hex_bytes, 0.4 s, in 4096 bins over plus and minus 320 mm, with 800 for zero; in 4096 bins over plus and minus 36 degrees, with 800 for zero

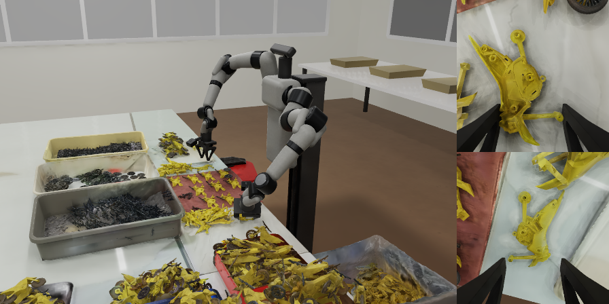R -118 770 2032, -5 100 -5, -64 1 77, 51. L 71 816 1489, -1 84 54, 100 0 1, 55. Camera 825, 0 34 94, 100 0 0

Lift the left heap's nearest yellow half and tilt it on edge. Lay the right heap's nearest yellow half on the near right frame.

7ED7FA8737FB7FF86E6A98008008008008008008C0
